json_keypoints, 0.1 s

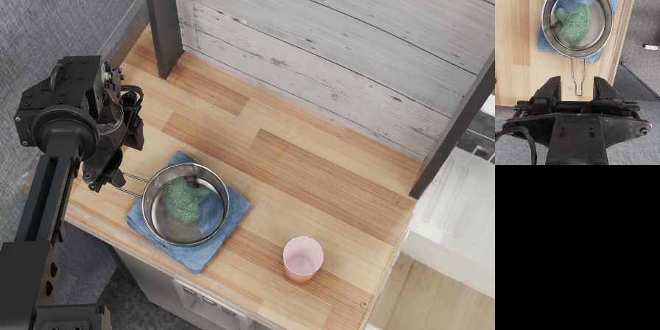R 245 149 108, 0 -1 -100, -99 -15 0, 36. Camera 71 -97 766, 33 19 -93, 49 -87 0
{"arm": {"points": [245.2, 150.7, 227.6, 272.7, 153.5, 107.5, 217.2, 145.1, 107.7]}}

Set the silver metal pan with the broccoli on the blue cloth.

{"done": true}
